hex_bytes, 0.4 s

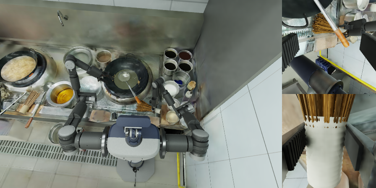R 160 1324 545, 8 96 -27, 44 21 87, 43. L -227 1012 671, 69 72 -4, 72 -69 -5, 73. Camera 1378, 2 88 48, 100 -2 0

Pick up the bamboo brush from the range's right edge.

6FF7724869A099AC0AFFF800800800800800800000
